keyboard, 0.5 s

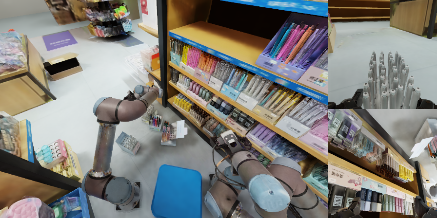R 272 544 305, 5 50 87, -100 5 2, 88. L -418 860 790, -87 43 -25, -27 0 96, 77. Camera 966, -2 76 65, 100 3 0

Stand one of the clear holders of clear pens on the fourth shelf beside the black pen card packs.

L> f5 k2 j8 x1
